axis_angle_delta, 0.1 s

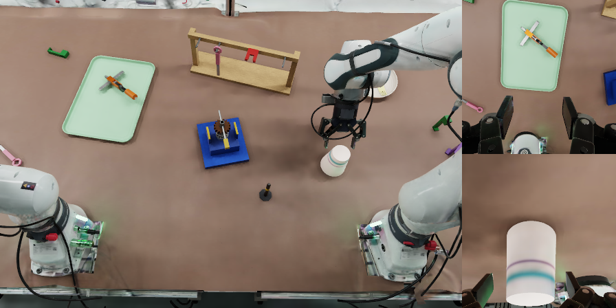R 263 -375 86, -64 0 -77, 0 -100 0, 85. L 506 453 484, 2 -4 -100, -4 -100 4, 53. Camera -262 6 1100, 44 -1 -90, 1 -100 2

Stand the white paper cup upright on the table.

right position: -1.6 0.1 -1.9; rotation: 0.49 0.81 0.31 0.3
left position: -4.9 -6.6 -2.2; rotation: -0.48 -0.43 -0.77 20.1; gripper: 3.8
